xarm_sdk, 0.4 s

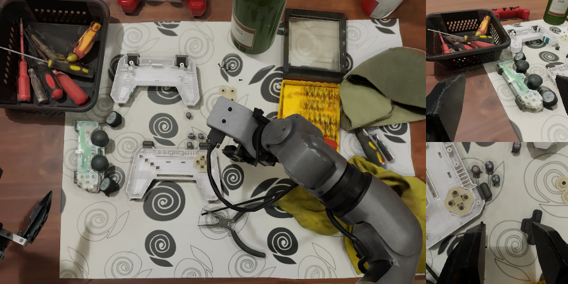R 324 -21 45, 17 45 -88, 92 -40 -3, 39. L 225 287 122, 89 -34 -29, -35 -94 4, 80. Camera 163 5 812, 20 1 -98, 4 -100 0
right.set_servo_cartesian([324.3, -20.9, 45.4, -178.2, -28.8, 65.5])
right.set_gripper_position(419)
left.set_servo_cartesian([224.5, 286.5, 122.4, 171.3, -73.2, -12.0])
left.set_gripper_position(850)

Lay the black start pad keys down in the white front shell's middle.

right.set_servo_cartesian([342.5, -39.9, 34.5, -179.2, -34.2, 54.1])
right.set_gripper_position(412)
left.set_servo_cartesian([224.6, 286.5, 122.5, 171.4, -73.2, -12.1])
